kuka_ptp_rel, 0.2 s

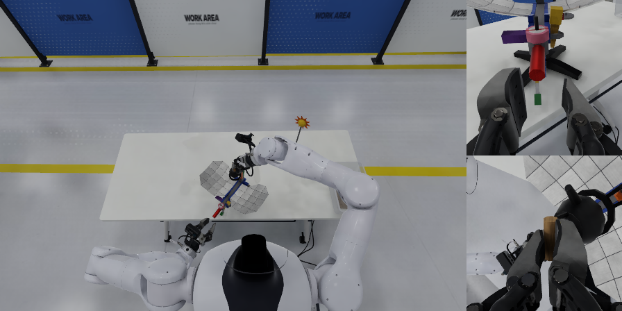R joints 34 -67 -22 -84 71 25 38, 481 55 370, 16 64 -76, 21 -77 -60, 11. L joints 43 -23 23 -111 30 32 60, 305 167 159, 82 -57 4, -57 -82 -1, 34. Camera -94 26 1335, 55 3 -84, 2 -100 -3

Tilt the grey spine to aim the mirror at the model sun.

R: GRIP(0.0)
L: PTP_REL {A1 0.12, A2 -0.09, A3 -0.27, A4 -0.69, A5 -1.26, A6 0.71, A7 -1.52}
L: GRIP(34.4)
